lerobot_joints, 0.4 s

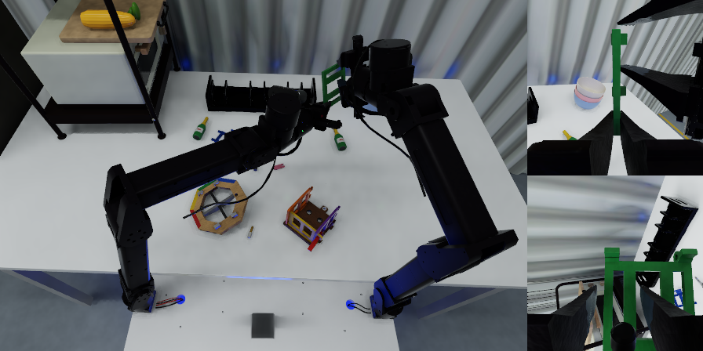R joints 20 90 109 -43 2 87, 417 -160 411, 87 29 -39, -35 -19 -92, 43. L joints -53 104 97 1 -12 -23, 369 -134 352, 73 -67 -14, -59 -72 37, 6. Camera -171 4 853, 56 1 -83, 2 -100 1
{"right_j1.pos": 20.2, "right_j2.pos": 89.8, "right_j3.pos": 108.9, "right_j4.pos": -43.1, "right_j5.pos": 2.0, "right_j6.pos": 87.2, "right_grip.pos": 49, "left_j1.pos": -53.1, "left_j2.pos": 103.9, "left_j3.pos": 97.1, "left_j4.pos": 1.1, "left_j5.pos": -12.1, "left_j6.pos": -22.5, "left_grip.pos": 6}

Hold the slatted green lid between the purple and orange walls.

{"right_j1.pos": 20.4, "right_j2.pos": 88.2, "right_j3.pos": 108.9, "right_j4.pos": -44.6, "right_j5.pos": 2.1, "right_j6.pos": 87.2, "right_grip.pos": 52, "left_j1.pos": -53.1, "left_j2.pos": 104.0, "left_j3.pos": 97.1, "left_j4.pos": 1.0, "left_j5.pos": -12.1, "left_j6.pos": -22.5, "left_grip.pos": 0}
